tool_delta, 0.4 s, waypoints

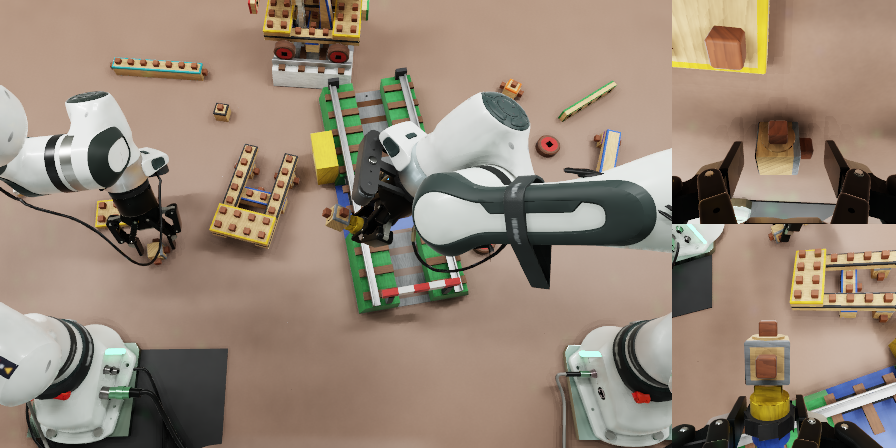R 36 823 304, -48 87 -11, 13 20 97, 45. L -393 1011 326, 10 86 -49, 98 -1 19, 66. Camera 1035, -1 94 35, 100 1 0

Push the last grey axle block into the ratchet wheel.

R500500500500500500460 L501501506501499501501
